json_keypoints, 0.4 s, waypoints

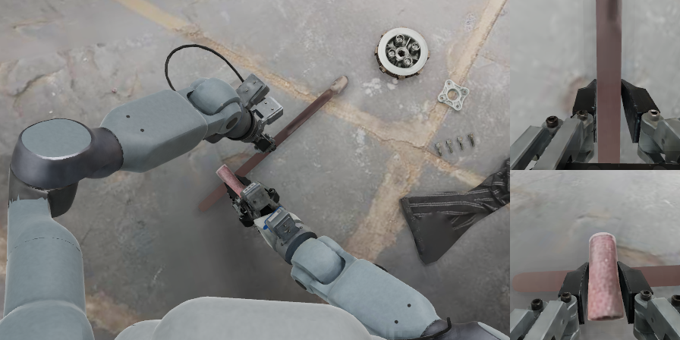R 367 72 38, 59 58 -56, 71 -71 1, 26. L 454 -3 16, 1 -36 -93, -67 -69 26, 20. Camera 104 8 1442, 20 1 -98, 6 -100 0
{"right": {"points": [295.7, 2.1, 104.8, 350.3, 88.2, 37.6, 382.8, 55.8, 38.1]}, "left": {"points": [453.4, 40.6, 127.5, 441.0, -16.8, 21.0, 467.8, 10.9, 10.5]}}

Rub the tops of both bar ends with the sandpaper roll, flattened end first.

{"right": {"points": [271.8, 18.8, 102.5, 333.3, 96.3, 33.9, 347.7, 82.4, 33.9]}, "left": {"points": [452.6, 42.7, 125.0, 446.6, -6.8, 15.4, 460.0, 7.1, 10.2]}}
